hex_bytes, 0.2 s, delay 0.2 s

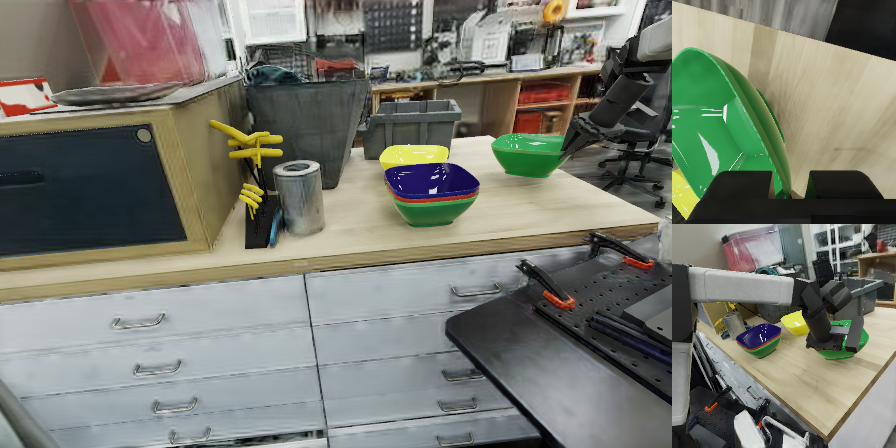R 538 273 786, -16 91 39, 31 43 -85, 4. Camera 387, -4 47 88, 100 8 0

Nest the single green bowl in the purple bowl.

60B75E6C38247796CEFFF
